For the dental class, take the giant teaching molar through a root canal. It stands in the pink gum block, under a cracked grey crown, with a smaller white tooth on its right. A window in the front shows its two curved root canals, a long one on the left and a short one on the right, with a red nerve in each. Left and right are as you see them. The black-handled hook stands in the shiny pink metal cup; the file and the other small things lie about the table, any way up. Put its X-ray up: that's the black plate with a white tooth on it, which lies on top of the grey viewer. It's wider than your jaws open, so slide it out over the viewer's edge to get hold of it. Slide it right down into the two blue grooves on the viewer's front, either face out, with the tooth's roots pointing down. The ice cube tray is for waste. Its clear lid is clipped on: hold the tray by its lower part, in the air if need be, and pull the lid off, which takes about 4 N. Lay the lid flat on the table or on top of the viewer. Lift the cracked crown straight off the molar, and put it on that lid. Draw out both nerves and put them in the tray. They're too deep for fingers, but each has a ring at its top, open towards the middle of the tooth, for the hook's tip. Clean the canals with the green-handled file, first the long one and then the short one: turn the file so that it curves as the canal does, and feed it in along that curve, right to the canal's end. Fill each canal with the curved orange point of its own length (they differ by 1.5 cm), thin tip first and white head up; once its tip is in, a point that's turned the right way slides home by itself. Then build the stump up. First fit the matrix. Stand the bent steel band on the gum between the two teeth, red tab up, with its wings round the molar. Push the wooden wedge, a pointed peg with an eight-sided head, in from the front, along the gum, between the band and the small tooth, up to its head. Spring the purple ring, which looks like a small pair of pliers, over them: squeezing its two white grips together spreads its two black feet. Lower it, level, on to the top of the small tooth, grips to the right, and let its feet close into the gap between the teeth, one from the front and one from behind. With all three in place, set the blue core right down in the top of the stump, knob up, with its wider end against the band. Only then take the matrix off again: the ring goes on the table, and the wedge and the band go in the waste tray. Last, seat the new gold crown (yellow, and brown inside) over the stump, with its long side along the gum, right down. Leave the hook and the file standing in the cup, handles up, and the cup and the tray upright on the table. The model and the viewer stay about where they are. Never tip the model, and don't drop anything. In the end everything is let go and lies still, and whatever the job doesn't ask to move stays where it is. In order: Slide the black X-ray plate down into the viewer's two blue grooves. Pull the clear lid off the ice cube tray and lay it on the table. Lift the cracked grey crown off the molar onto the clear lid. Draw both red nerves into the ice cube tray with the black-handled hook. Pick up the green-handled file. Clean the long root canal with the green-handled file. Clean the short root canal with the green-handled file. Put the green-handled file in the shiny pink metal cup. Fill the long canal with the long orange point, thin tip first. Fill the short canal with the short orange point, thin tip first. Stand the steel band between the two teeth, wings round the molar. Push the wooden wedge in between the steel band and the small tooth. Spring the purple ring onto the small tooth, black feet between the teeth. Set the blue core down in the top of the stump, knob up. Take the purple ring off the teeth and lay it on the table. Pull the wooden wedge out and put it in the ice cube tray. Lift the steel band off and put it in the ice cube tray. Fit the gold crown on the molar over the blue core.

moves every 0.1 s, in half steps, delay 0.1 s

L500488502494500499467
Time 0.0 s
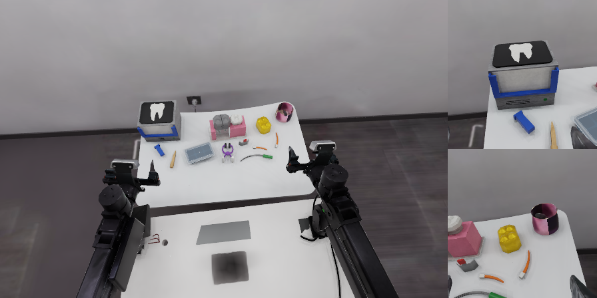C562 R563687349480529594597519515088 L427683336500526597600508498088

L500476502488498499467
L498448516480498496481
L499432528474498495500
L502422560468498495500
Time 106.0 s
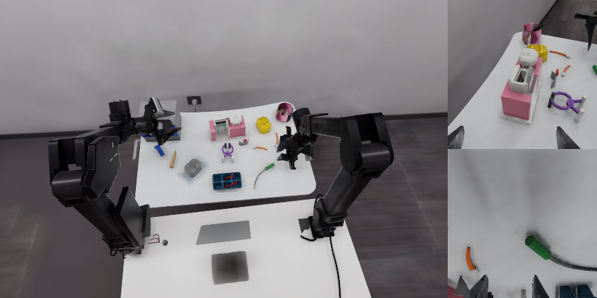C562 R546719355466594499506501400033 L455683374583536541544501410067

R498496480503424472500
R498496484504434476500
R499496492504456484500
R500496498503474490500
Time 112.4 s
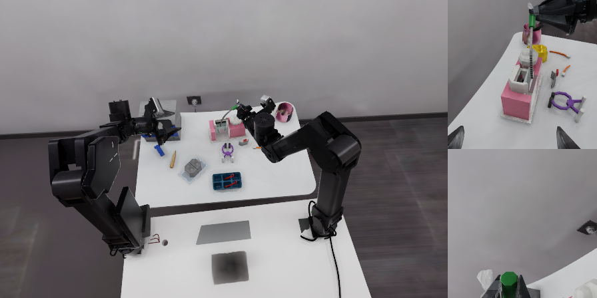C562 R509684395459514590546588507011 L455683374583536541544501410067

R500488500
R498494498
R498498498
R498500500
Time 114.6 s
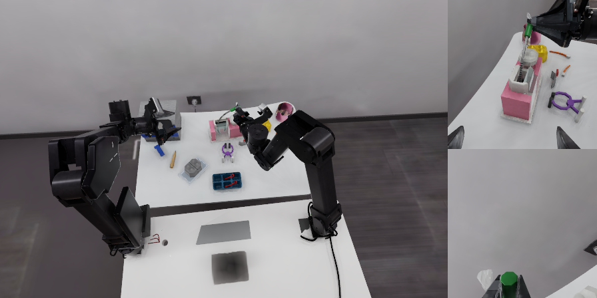C562 R507691395468504595545589512011 L455683374583536541544501410067

R498516498
R500506498
hold
hold
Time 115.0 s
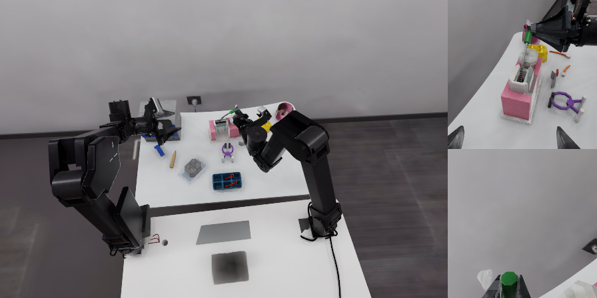C562 R507693395468503595544589512011 L455683374583536541544501410067

hold
hold
R502504498
R504506496498502498490
R502504498
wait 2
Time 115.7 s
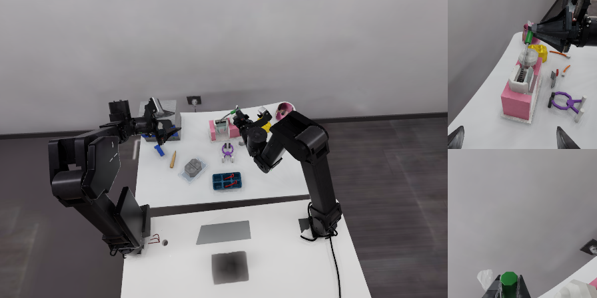C562 R508694395469504595545589511011 L455683374583536541544501410067

hold
R498504502
R498506502
R498510502498498498490
R496510500
R496512502
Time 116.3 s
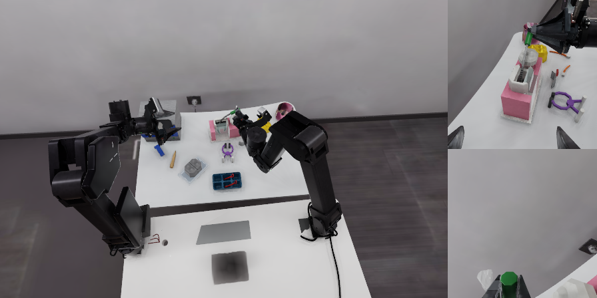C562 R508695395469505595546588511011 L455683374583536541544501410067

R496514502496498498490
R498508502
R498508500
R498506500
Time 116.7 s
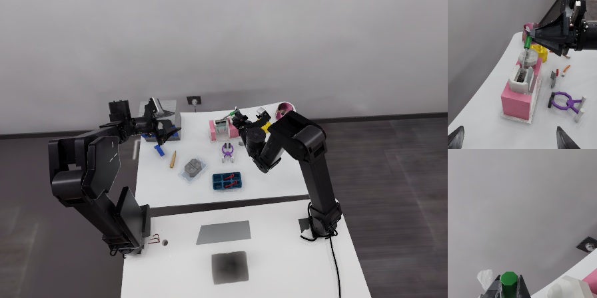C562 R507696395468506595546588510011 L455683374583536541544501410067

R498504500
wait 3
R494502497503500494490
R488502497507502489490
R482504496508502483490
R484504496506502481490
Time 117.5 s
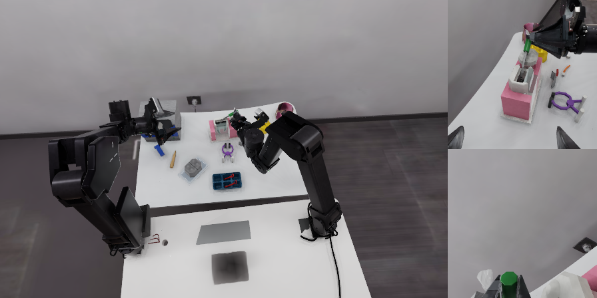C562 R505698394469506595552585512011 L455683374583536541544501410067

R486504497504502478490
R486506497502500478490
R486508499502500478490
R486508499504502478490
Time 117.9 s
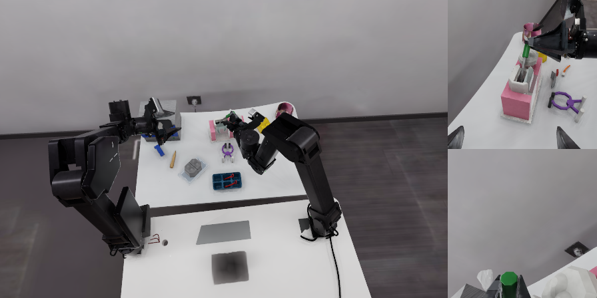C562 R502698394469507595562577514011 L455683374583536541544501410067

R486510497504502478490
R488508497504502480490
R488508499502502480490
R486510499502502480490
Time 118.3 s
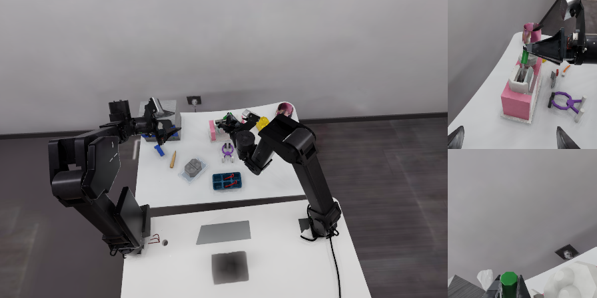C562 R500700393470508595570570516011 L455683374583536541544501410067

R486510499502500478490
R488510497504500478490
R490508497504500484490
R490506499503500488490
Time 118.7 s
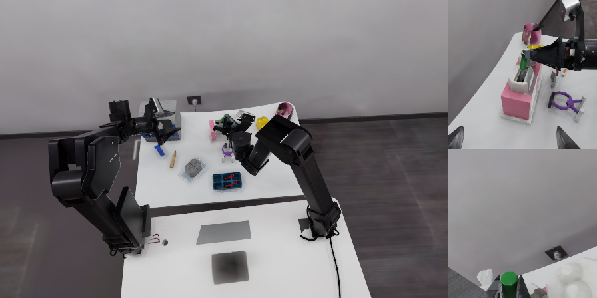C562 R497701393471510595578560517011 L455683374583536541544501410067

R496504500501500492490
R498504500
R500506500
R500506500
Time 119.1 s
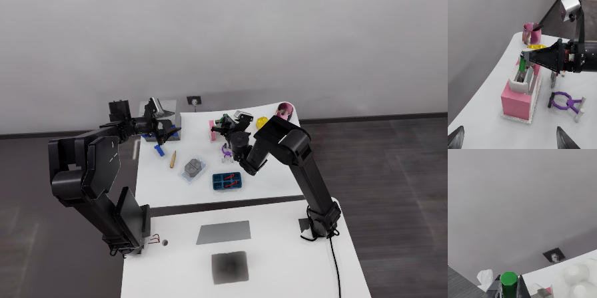C562 R497701393471510595580558518011 L455683374583536541544501410067

R502506498
R502506498
R502506498
R502504498
R502504500
R502506500
R502506500
R502504500
R500504500
R500496500499498512490
R500488498497494526490
R504484498497492532490
R502478498499492534490
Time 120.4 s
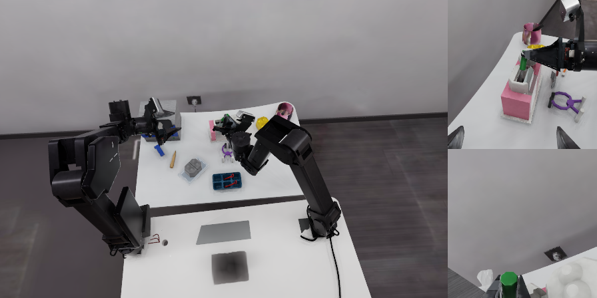C562 R498702393471510595576563517011 L455683374583536541544501410067

R502472500501492534490
R510468503500496538490
R516464506500498542490
R519460508500500544490
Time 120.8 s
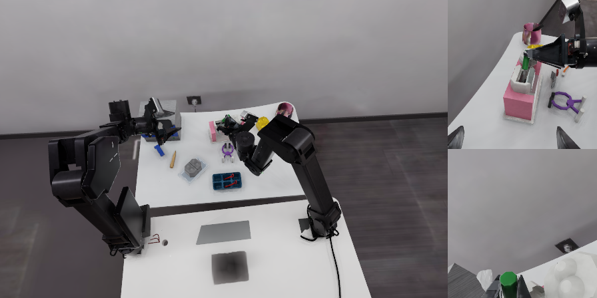C562 R499702392464510593568571518012 L455683374583536541544501410067

R525458511499504546490
R531456513501506546490
R534456518501510546490
R538458518502510544490
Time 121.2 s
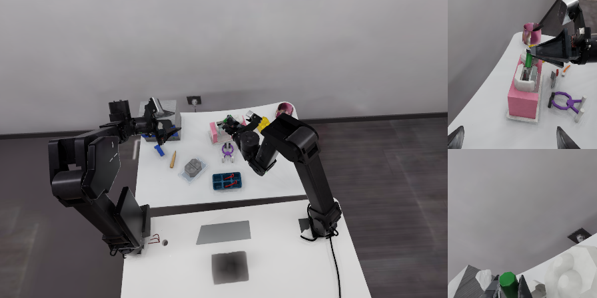C562 R501701392461509592556581516014 L455683374583536541544501410067

R538470518498512538490
R538478518495514534490
R535480516496514520490
R531480515497514510490
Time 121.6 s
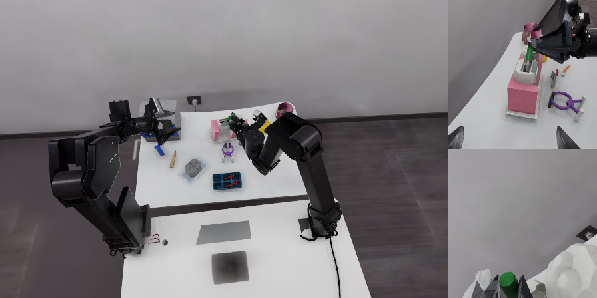C562 R504699392461508592548587512014 L455683374583536541544501410067

R529474515499514506490
R527464515504514504490
R527444515507514507490
R505434507509504507488
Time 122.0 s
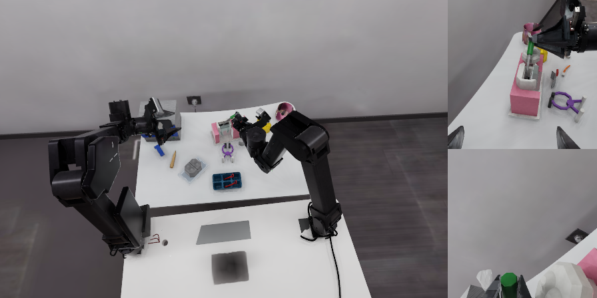C562 R508698394467513594551586506011 L455683374583536541544501410067

R502424504509500509489
R504420504507500509489
R505418507509502511490
R503420506513502513490
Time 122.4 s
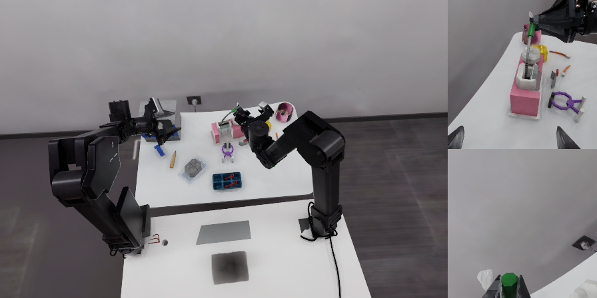C562 R509687394468511594550586507011 L455683374583536541544501410067

R501442506511502513490
R501460506509500511490
R500472504507500509490
R498472504507500511490
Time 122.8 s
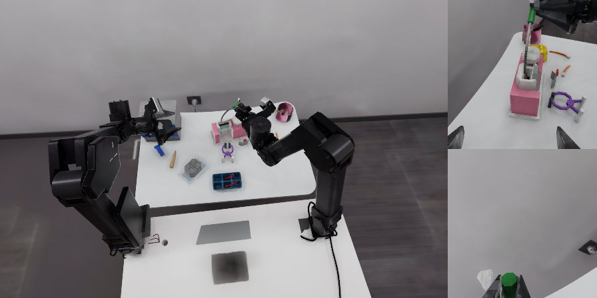C562 R510683395468509594549587508011 L455683374583536541544501410067

R498472502509500511490
R498470502509500511490
R496474502507500509490
R498484502504500504490
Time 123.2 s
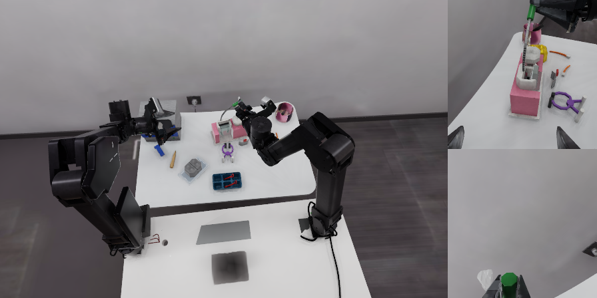C562 R510681395468506595546588510011 L455683374583536541544501410067

R498490502
R500496500
hold
hold
